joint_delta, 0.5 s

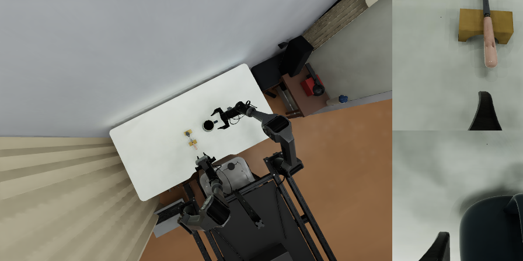R joints 6 147 -84 63 46 45, 411 -116 58, 1 65 -76, -100 2 0, 99. L joints -64 128 -37 -74 -46 6, 246 90 87, 70 3 -72, 6 -100 2, 41. Camera 368 68 1048, 5 -3 -100, -46 -89 0

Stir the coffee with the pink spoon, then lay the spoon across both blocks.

R500500500500500500501 L499498506499490501499
